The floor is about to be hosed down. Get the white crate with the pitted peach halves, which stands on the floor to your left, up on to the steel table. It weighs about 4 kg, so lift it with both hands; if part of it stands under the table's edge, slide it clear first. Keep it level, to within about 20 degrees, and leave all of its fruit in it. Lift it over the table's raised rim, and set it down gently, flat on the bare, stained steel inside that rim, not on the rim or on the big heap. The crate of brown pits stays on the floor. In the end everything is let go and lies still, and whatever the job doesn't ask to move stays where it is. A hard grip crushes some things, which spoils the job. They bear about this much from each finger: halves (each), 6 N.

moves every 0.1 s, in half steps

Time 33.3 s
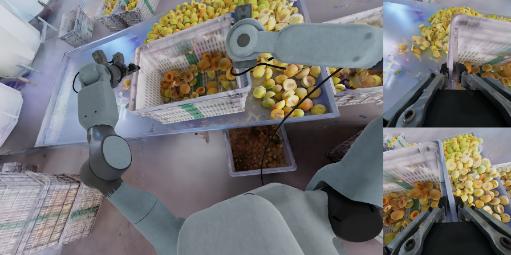C562 R505634383497575566599510493016e592588304 L375633394499573569599491511015e411574260

R492490508507500506490 L519480523508506500490e483508494
R491496512507500506490 L518486521508504500490e477512494
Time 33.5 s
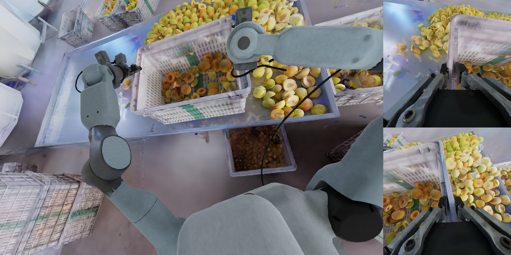C562 R505636383497575566599510493016e592588304 L375636395499573568599492511016e410575260

R490500514505500505490 L520490521507502497490
R492500515503500505490 L520490521505504497490
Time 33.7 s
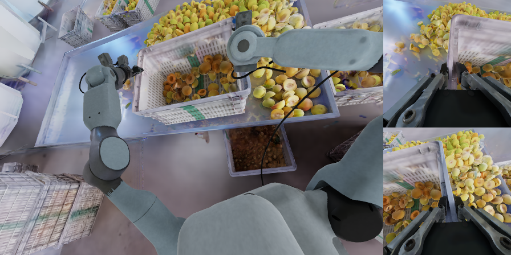C562 R505639383497576565599510492016e592589305 L375640395499574568599491511016e408577260

R490500514 L520490521504504499490
R490496516505500505490 L518484521506504499490
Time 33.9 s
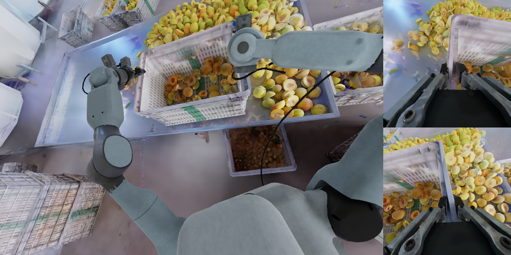C562 R505643383497577564599510492016e592590305 L375643396499575567599492511016e408579262

R488492516505500505490 L520482521506504499490e495508503
R488490516505500505490 L520482521506504499490e497508503
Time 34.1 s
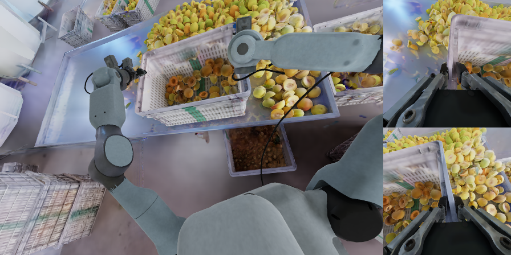C562 R505646383498578563599510492016e592591306 L375646396498575566599493511016e408581262

R488488516505498505490 L520480521507504497490
R488486516505498505490 L520478521507504497490
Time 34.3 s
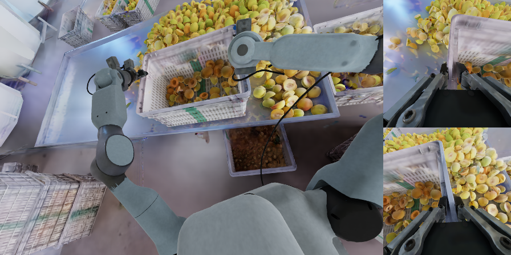C562 R505648384497578562599510492016e592592306 L375649396498576565599492511016e407582263

R490486516505500505490 L522476522507504497490
R492488517505500505490 L520476521507504497490
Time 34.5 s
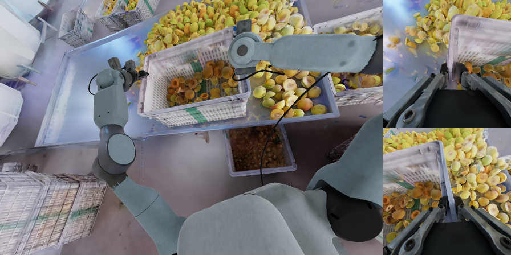C562 R505650384497579562599509492016e592592306 L375651397499576565599492511016e407584264

R492488515505500505490 L516478520507504497490
R495490513505500505490 L514476520507504497490
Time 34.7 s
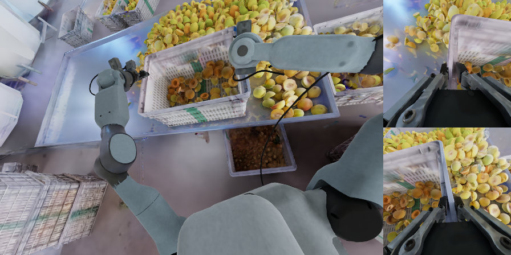C562 R505650385497579562599510492015e592593306 L375652397499576565599492511016e407585264

R499494512505500505490 L513482515506504499490
R502498509505500503490 L511486513506504499490
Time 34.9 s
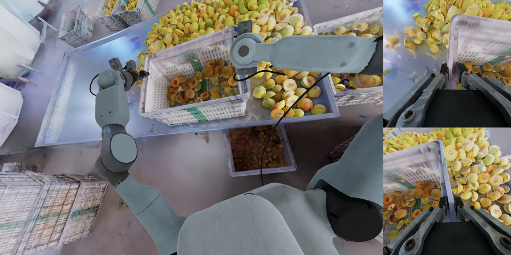C562 R505650385496578562599511493015e593593306 L375652398499576566599491511016e407585265

R503504507 L510492511
R503504507 L508492508
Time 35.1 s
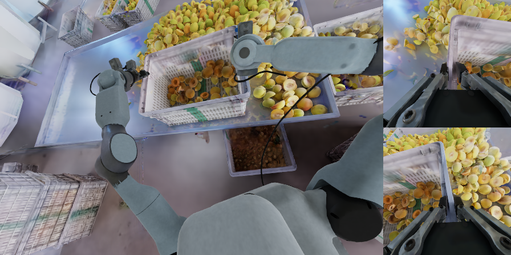C562 R505650385495577564599512493014e593593306 L375652399500575566599492510016e407585265

R503504505 L509492506
R503504503 L509492506
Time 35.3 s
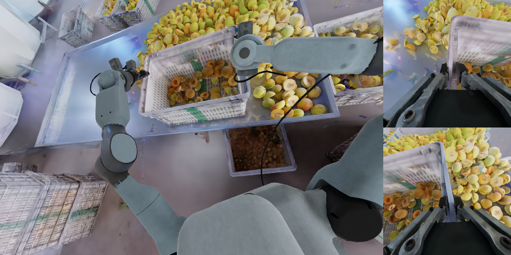C562 R504650386495577564599512493014e593593306 L375652399500575567599492510016e407585265

R503504505 L509492506
R503504505 L509492504
R503504503 L509492504
R503504503 L509492504
R503504503 L509492504
R503504503 L509492504
R503504503500502500537 L509492504500502498535
R503504503500502500537 L509492504500502498535
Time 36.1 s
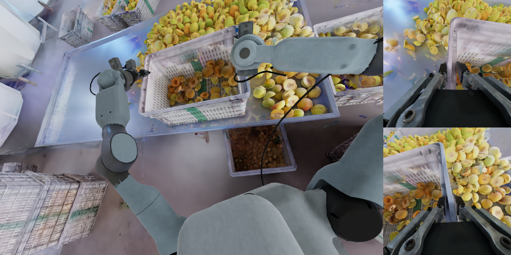C562 R505650386495577564599512493028e593594306 L376650400500574567599491509029e407586265

R501504502500500500531 L508496502500502500529
R502502500500500500512 L501506496498500500511
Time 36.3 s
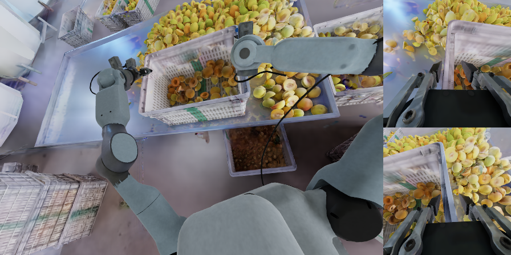C562 R504651386495577564599512493049e593594306 L377650400501574568599491509048e407585265

L499504496
L497504497
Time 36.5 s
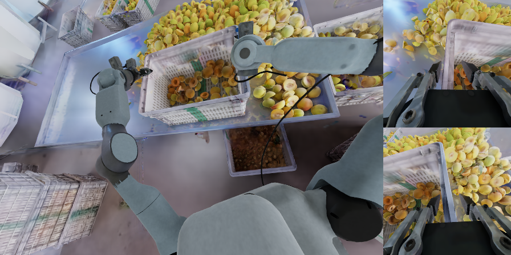C562 R505651386495577564599512493050e593594306 L377650400501574567599491509049e407585265

hold
hold
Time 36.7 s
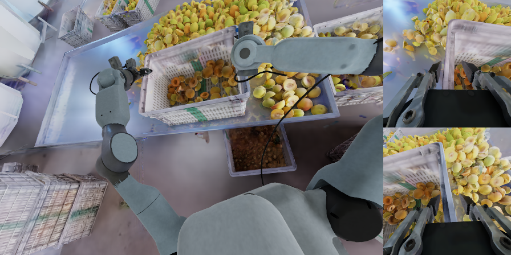C562 R505651386495577564599512493050e593594306 L377650400501574567599491509049e407585265

R501488496 L499490494502500500500
R500476492502500500500 L500476490
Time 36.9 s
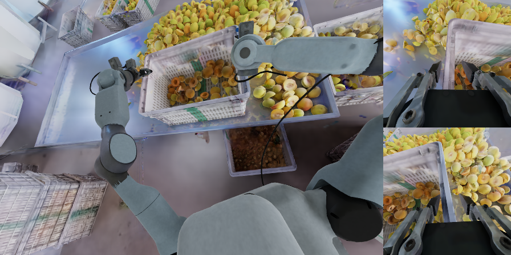C562 R505650386496577564599512492050e594593306 L376649399501574568599491509049e407584264

R497452485508500500500 L500456484506500499500
R497440479510500500500 L503444480510500500500
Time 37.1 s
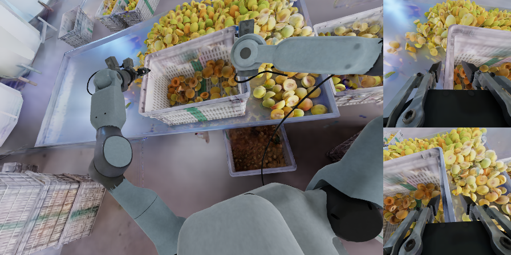C562 R506647385496576565599512492050e594592305 L376646398500573569599491509049e406581262

R496426474512498501500 L502434474511500498500
R498420473512498501500 L509426471511502498500e479450442
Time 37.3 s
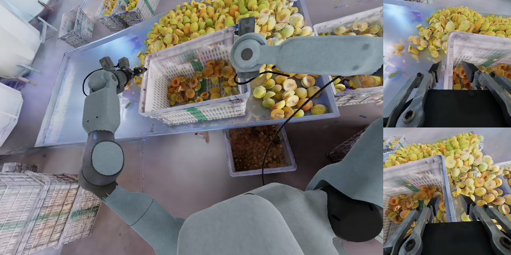C562 R506638381496573569599512493050e595590303 L376638394500569572599491509049e404575255

R496424472512498503500 L506430473510500500500e480458444
R497432477510498502500e507466477 L507436477511500498500
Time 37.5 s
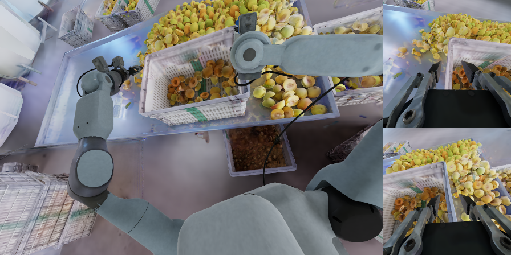C562 R506631379495570571599513494050e596588302 L375631392500566575599490509049e402571250

R498450481508500502500e505466479 L512454484508502500500
R499458487508500500500 L505464487
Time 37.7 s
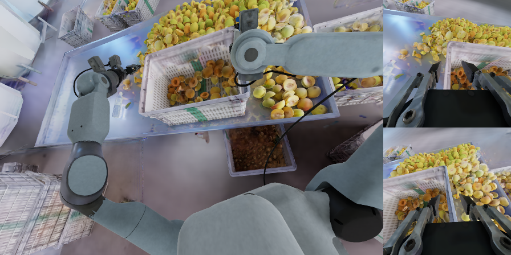C562 R506626377495568573599513494050e597585300 L376626390500565576599490508049e402568247

R498482491 L506482493
R499492498 L502494499
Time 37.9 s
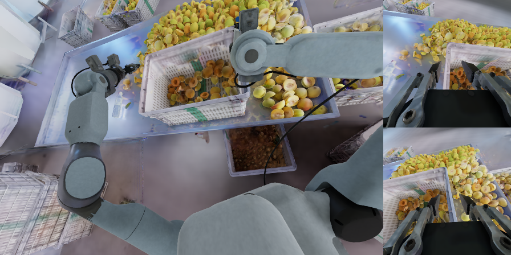C562 R506625377495567574599513494050e597584299 L376625390500564577599490508049e402567246

L500502498
hold
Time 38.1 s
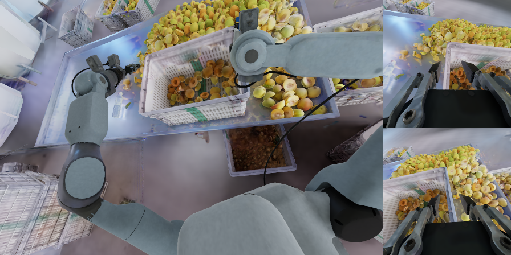C562 R506625377495567574599513494050e597584299 L376625389500564576599490508049e402567246

hold
hold
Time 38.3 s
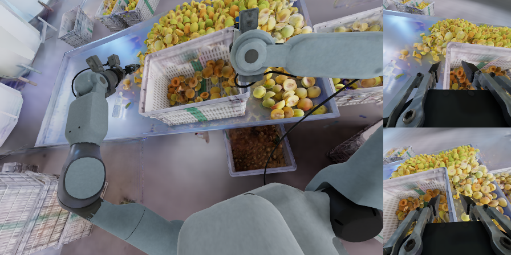C562 R506625377495567574599513494050e597584299 L376625389500564576599490508049e402567246

hold
hold
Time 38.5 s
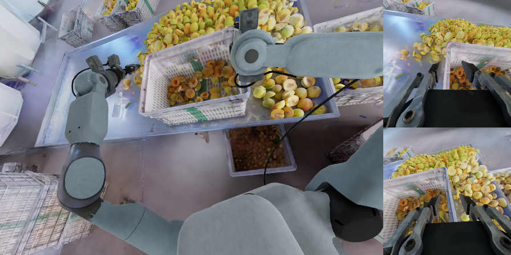C562 R506625377495567574599513494050e597584299 L376625389500564576599490508049e402567246

hold
hold
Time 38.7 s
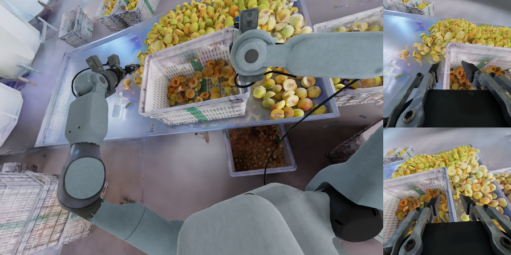C562 R506625377495567574599513494050e597584299 L376625389500564577599490508049e402567246

hold
hold
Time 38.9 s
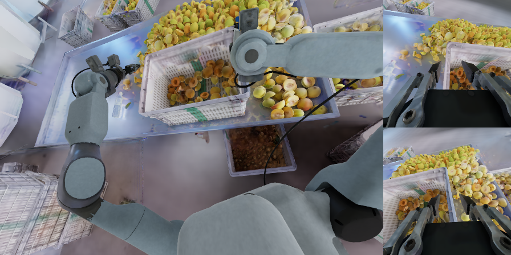C562 R506625377495567574599513494050e597584299 L376625389500564577599490508049e402567246

hold
hold
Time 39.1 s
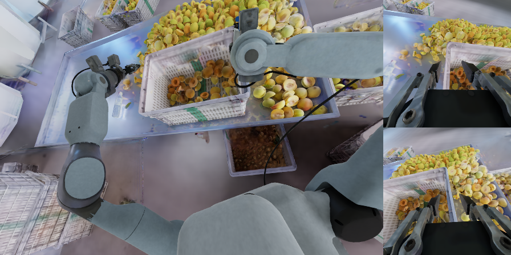C562 R506625377495567574599513494050e597584299 L376625389500564577599490508049e402567246

hold
hold
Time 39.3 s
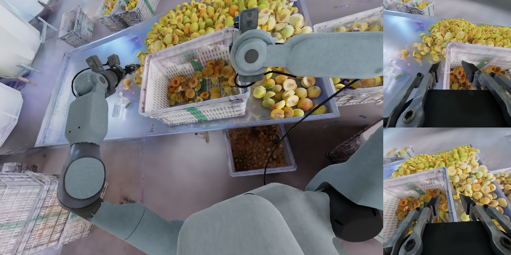C562 R506625377495567574599513494050e597584299 L376625389500564577599490508049e402567246

done
